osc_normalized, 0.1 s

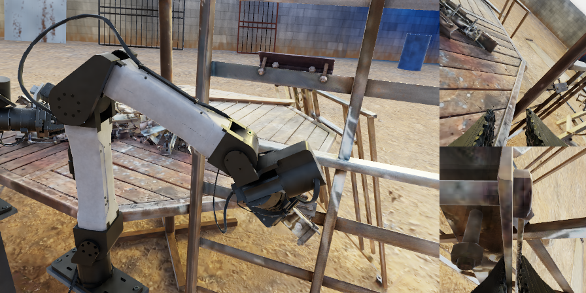R 258 -519 161, 83 -4 -56, 49 -43 76, 9. L 190 50 216, 80 -57 -16, -38 -70 60, 26. Camera -301 -667 519, 80 45 -40, 51 -86 6

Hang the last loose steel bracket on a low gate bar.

[0.056, -0.166, -0.013, -0.072, -0.083, -0.002, 1.00, 0.000, 0.000, 0.000, 0.000, 0.000, 0.000, 0.45]
